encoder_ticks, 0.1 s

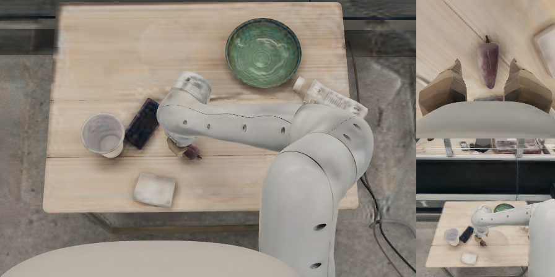R joints 1 44 47 93 -38 58 20, 530 -1 68, 0 0 -100, -68 74 0, 69. Camera 155 -30 1340, 29 -1 -96, -5 -100 0
2059,2549,2584,3103,1618,2704,2272,69

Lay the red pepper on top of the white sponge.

2080,2585,2571,3095,1592,2687,2302,70
